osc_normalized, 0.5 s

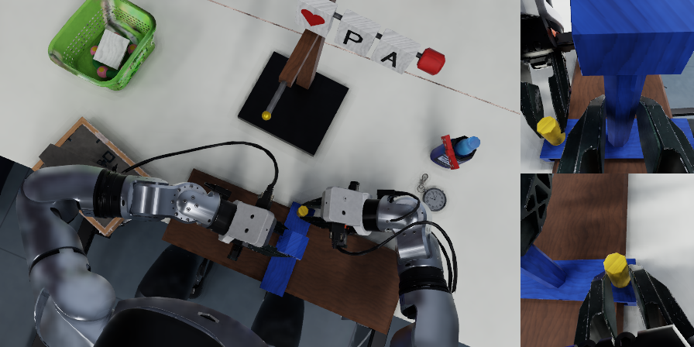R 246 -74 37, -22 82 -54, 97 26 0, 15. L 181 -64 82, 0 -93 -37, -100 0 0, 20. Camera 133 -37 833, 18 7 -98, 37 -93 0

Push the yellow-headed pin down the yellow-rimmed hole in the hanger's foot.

[-0.003, -0.003, -0.018, -0.007, 0.012, 0.004, 0.14, 0.000, 0.000, 0.000, 0.000, 0.000, 0.000, 1.00]
